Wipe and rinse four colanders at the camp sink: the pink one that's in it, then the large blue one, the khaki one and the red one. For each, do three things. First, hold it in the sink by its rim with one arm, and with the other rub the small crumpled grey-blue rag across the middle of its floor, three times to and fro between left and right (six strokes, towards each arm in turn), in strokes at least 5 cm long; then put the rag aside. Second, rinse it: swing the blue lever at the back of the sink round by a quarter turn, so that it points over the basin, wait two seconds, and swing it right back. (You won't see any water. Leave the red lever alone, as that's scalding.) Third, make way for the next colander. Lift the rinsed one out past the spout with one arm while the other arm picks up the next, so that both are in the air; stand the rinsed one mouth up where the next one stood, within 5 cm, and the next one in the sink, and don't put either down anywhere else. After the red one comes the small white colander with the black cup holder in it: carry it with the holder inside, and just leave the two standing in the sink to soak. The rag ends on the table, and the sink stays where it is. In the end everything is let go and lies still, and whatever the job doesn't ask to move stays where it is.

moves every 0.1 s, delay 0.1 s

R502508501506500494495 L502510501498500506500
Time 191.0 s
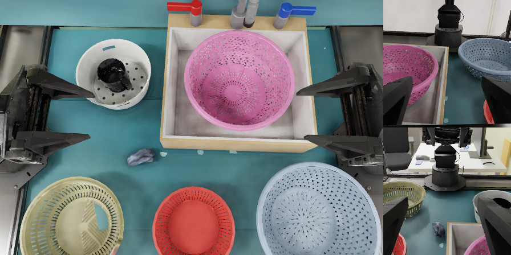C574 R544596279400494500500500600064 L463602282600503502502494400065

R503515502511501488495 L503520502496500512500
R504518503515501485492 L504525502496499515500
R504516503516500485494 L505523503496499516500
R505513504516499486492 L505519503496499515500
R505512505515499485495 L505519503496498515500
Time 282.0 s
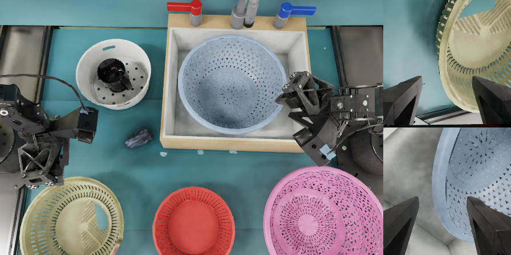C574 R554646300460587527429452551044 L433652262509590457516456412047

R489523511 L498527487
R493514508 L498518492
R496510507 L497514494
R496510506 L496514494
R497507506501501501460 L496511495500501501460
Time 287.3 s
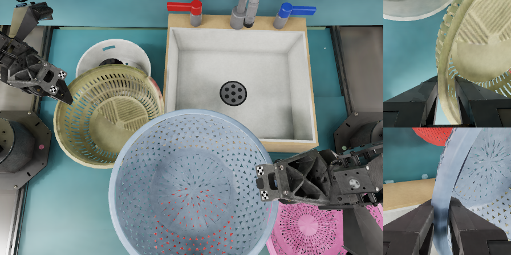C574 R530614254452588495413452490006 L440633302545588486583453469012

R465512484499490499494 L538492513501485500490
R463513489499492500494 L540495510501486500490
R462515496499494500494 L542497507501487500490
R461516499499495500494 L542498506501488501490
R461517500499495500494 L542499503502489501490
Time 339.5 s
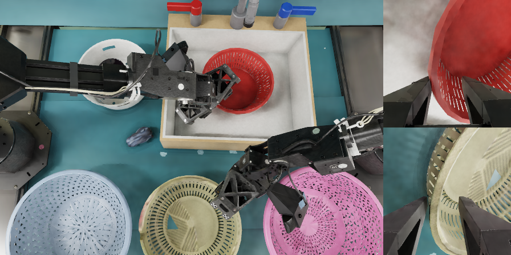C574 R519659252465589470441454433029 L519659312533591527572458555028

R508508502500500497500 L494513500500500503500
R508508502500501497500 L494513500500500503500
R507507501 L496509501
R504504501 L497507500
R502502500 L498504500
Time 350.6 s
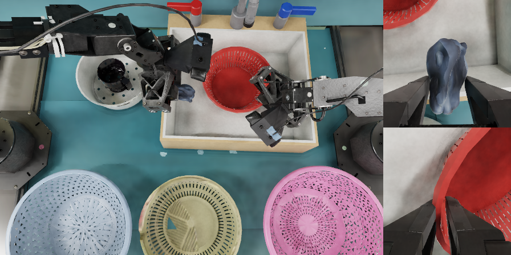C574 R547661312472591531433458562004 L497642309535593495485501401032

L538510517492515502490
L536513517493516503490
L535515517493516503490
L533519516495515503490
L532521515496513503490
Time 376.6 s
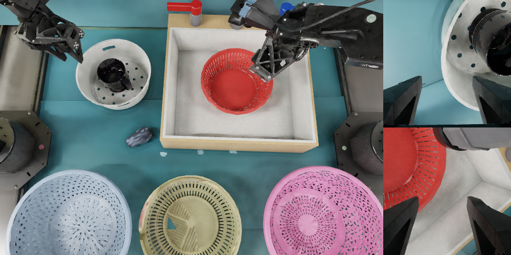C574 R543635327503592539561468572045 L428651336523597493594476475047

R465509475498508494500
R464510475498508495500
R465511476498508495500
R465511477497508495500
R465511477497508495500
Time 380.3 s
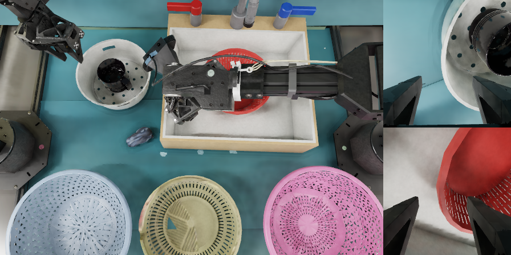C574 R512651308531592525571460558045 L428651336523597493594476475047

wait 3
R504510502 L502510499
R507519505 L505520498
R511526507 L506528496
R512527508 L507529495
R509519507 L504520495
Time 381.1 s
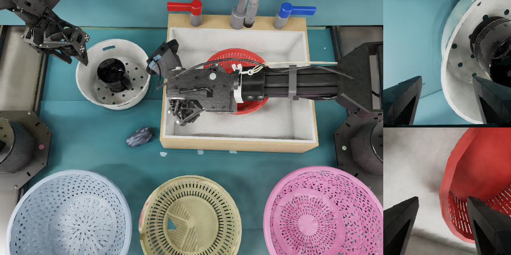C574 R514657309530592525571461558045 L430658337524597494594476476047

R508515505 L503516495
R508514504 L502515496
R507512503500501498460 L501512495499501500460
R506509502500501498460 L500507495500501500460
R505506502500501498469 L499505495499501500467
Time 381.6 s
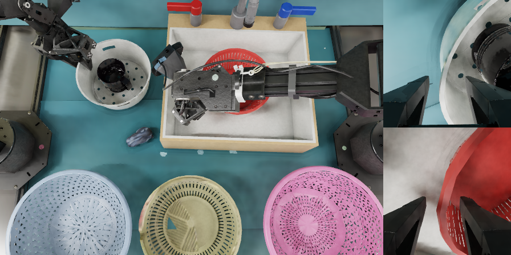C574 R515660310529592525572461558021 L432662337524597495594475476023

R505506502500501498489 L500504495499501500487
R504507501 L500503496
R504506500 L499503496
R504506501 L499503496
R504506500 L499503496
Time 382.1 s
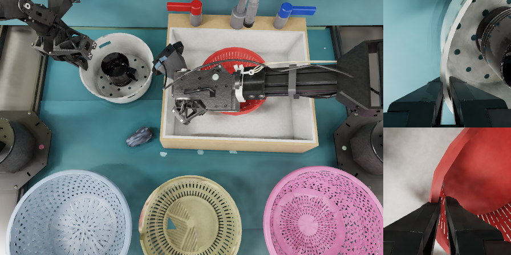C574 R515660311529592526572461557002 L432662337524597495594475476002

R504506500 L499503496
R504506501 L499503496
R504500501 L499498496
R504495501 L499492496
R504487501 L499484497
R502480501 L500477499
R499482500 L502480503
R497487501 L503487503
R496492501 L503492504
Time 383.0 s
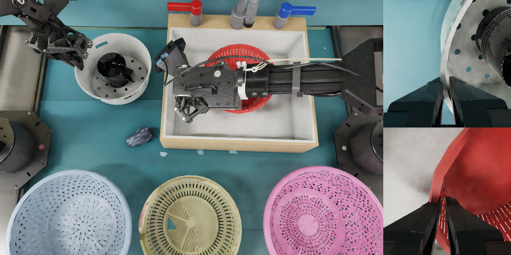C574 R517657311533591525572459556002 L431658335523597492594476476002

R496494501 L503493504
R497495501 L503493504
R496494501 L503493504
R497495501 L502495503
R499497501 L502497502
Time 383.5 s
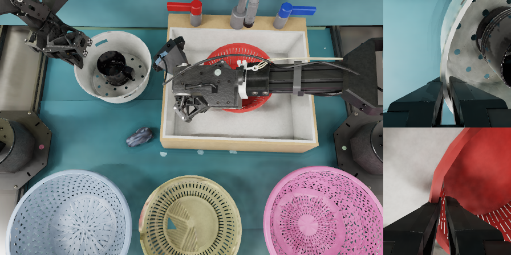C574 R516655311531592525572460557002 L431657335523597493594476476002

L501498501
hold
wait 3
R495494493499494499498 L503486502
R491487486499489499498 L505471504
R491489486500491500498 L504475503
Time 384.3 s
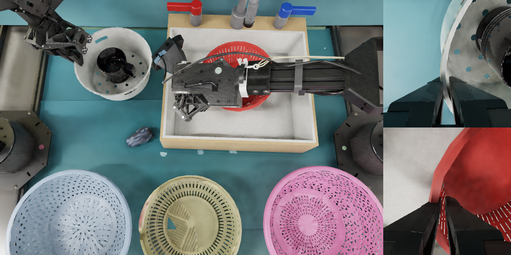C574 R515653310531592526569460561002 L432652336524597494594475476002

R489487481500489500498 L503473503501500500499
R487484479500486500498 L504468505
R487484479500486500498 L505465505
R486483478500485500498 L506463505
R486482478500485500498 L506462505
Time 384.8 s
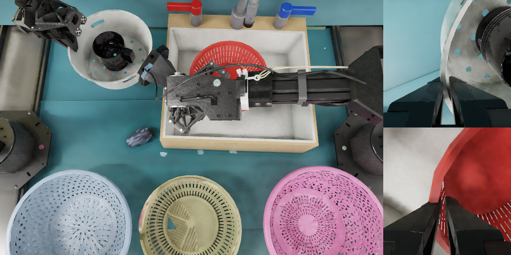C574 R511647303526592530556460573002 L434638338524597494594475476002

R486483479501486501498 L506463505
R485483478501485501498 L507463505
R483482478501483501498 L508462505
R484484479500485501498 L508466504
R480486478500483501498 L510466503501500499499
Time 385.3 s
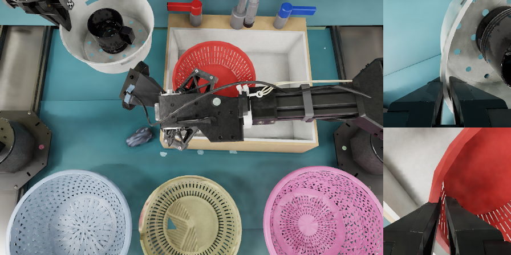C574 R505639295518592535538461584002 L438621340525597495594475476002

R477489479500481500498 L513465503
R481495483501486499498 L511474502
R477502484501484498498 L516481500
R470504485501481498498 L521484498
R463504487501478499498 L529488495498502501499
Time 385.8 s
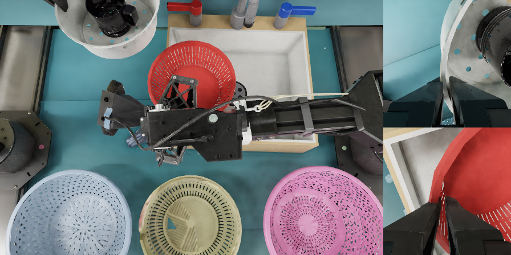C574 R495633290507592538515461591002 L444608339526596496593474476002

R461505488501477499498 L532493494499502502499
R460507491501477499498 L534500493
R460509493501478500498 L535504491500502501499
R462513495501479500498 L536510490
R464517498501480500498 L536513489500503501499
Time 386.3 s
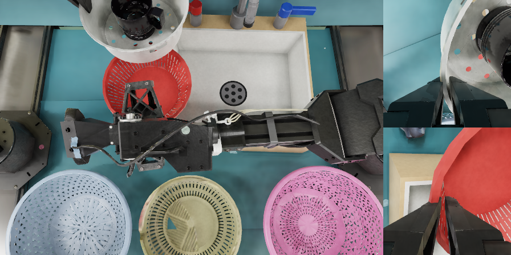C574 R479634288493592539483460590002 L459606334525597495593474474002

R469523502501483500498 L534519488
R474527507500486500498 L533523487499502501499
R478530512500489500498 L530526487500502501499
R481532515500491500498 L528529486
R485531516499493500498 L526534486499502502499
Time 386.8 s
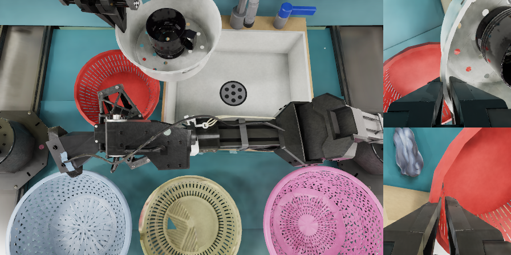C574 R468642291484591538463459583002 L473613328526597495592474470002

R487529514499494500498 L524537486499502502499
R490529514499495499498 L523539489
R493529514500496498498 L524537490
R495525514500496498498 L525537493
R496524514500497498498 L526537495
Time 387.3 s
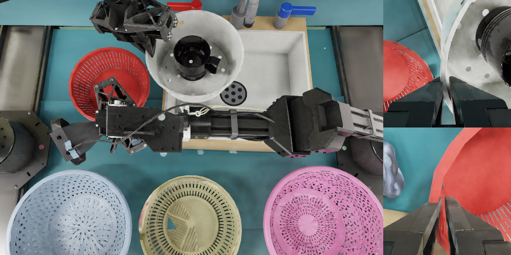C574 R464648298479591536458458581002 L484625323525596494591474469002

R497522514500498498498 L527535498
R498522514500498498498 L529532500
R498520515 L531529501500499501499
R498519516499498498498 L531529501
R499519518 L530529500501498500499
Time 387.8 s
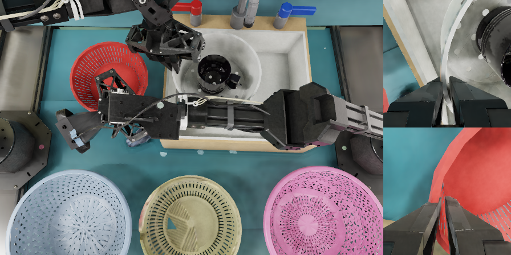C574 R462653305479591536455458579002 L496639321523597492592475470002

R497516518 L528528500501497500499
R497512512 L519519501
R498513510 L516518501
R497514507 L515516502
R497515508 L514517502501498499499
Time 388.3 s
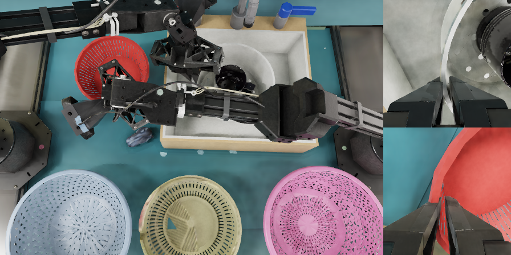C574 R462656312480591536455459579002 L506649320523597493593476472002

R498515506 L511514501
R499515503 L506511502
R498516500 L502511502
R499518498 L500510503
R500516498 L499511502
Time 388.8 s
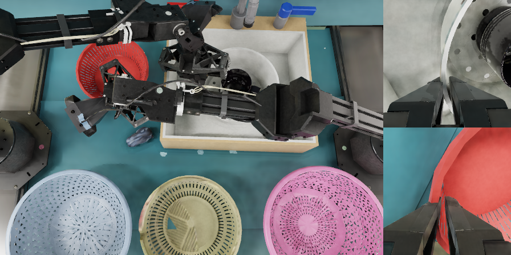C574 R461660314479591536454459579002 L510654320525597494593474474002

R501515498 L497513501
R501513498 L496514501
R500509498 L496513500
R500506498500500500529 L496510500500501502530
R501506497499500499529 L495508500500501502530
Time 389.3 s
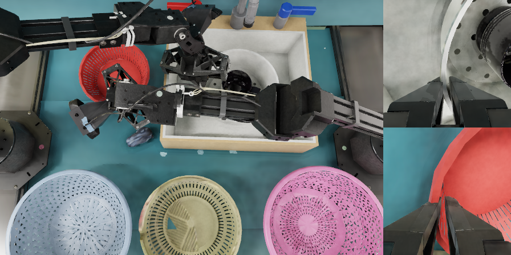C574 R461665314480591536454459578010 L510657321526597494593474474010

R501505497499500499520 L495507500500501502521
R500504497 L495507500
R500503497 L495506500
R499504497 L496506500
R499504498 L496506500
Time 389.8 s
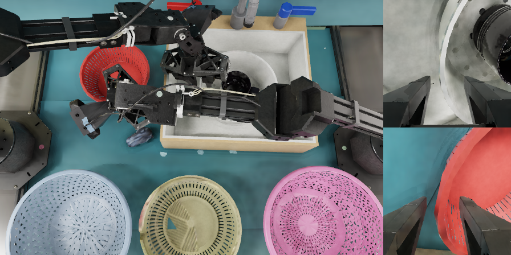C574 R462665314480591535454460579030 L510657320525597494593474474031

R499504498 L497504501
R500503498 L498502501
R500503499 L499502501
hold
hold
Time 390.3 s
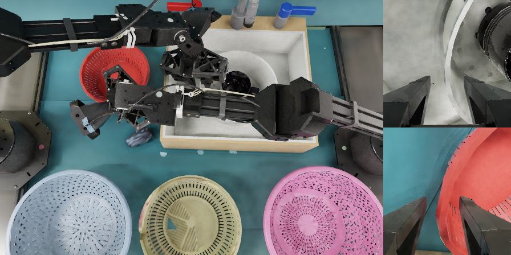C574 R462666314480592535454460579030 L509659320524597494593475473031

hold
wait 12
R502494497 L498492501
R503486495 L496485501
R504479492 L495478502
R503469491 L497471503
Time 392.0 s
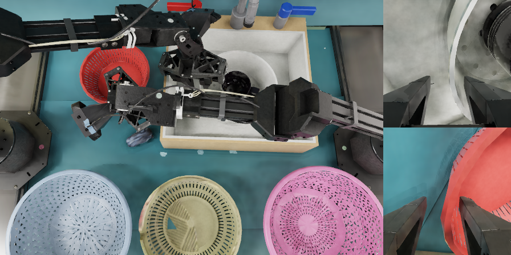C574 R463667313482592535453461579030 L508659320521597493594477473031

R503466490 L498465505502499496500
R505468492 L498464506502499496500
R508463486501501500507 L490454507502499497507
R510455479501501498507 L482445508501498497507
R514454475502501497510 L474440509501498497510
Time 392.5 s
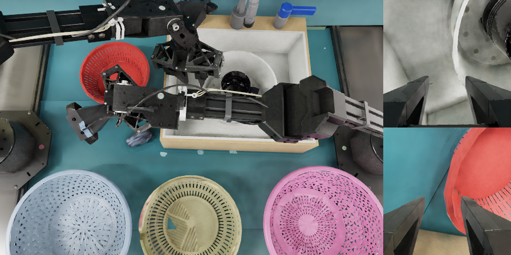C574 R465657309483592535453461579034 L504649320521598493594478473035

R516454473502500498507 L470441509501497497507
R519458478502500499505 L468451504500498498505
R523463484 L467459500500498498500
R518475492 L477472500
R521479494 L477474498
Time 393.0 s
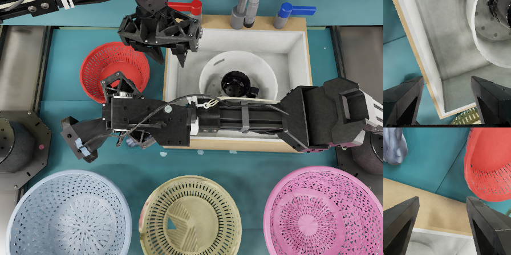C574 R472643298487592537451462578044 L491628322523597493594476476044

R528481494 L473473496500499498500
R535480494 L469471494
R539480494501500503500 L468472493499499497500
R540480498501500503500 L469478489
R540480502500499503500 L470483487500500498500
